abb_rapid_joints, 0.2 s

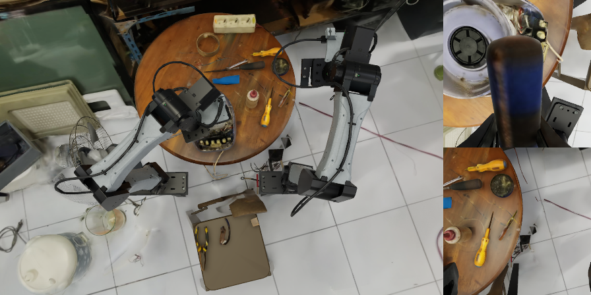R joints -12 77 98 -83 -6 -11, 279 -270 303, 47 2 -88, 2 -100 -1, 98. L joints -48 73 86 -92 0 22, 144 70 244, 13 -15 -98, -94 -34 -7, 28. Camera -89 2 1104, 19 0 -98, -1 -100 0
T_ROB_R: MoveAbsJ [-11.8,77.0,97.7,-83.2,-6.4,-11.2], vmax, fine, tool0;
T_ROB_R: g_MoveTo 98.2;
T_ROB_L: MoveAbsJ [-48.0,72.8,85.5,-91.5,0.1,22.4], vmax, fine, tool0;
T_ROB_L: g_MoveTo 27.5;

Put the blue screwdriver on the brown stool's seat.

T_ROB_L: MoveAbsJ [-68.9,72.0,82.2,-91.0,-0.1,22.5], vmax, fine, tool0;
T_ROB_L: g_MoveTo 13.7;
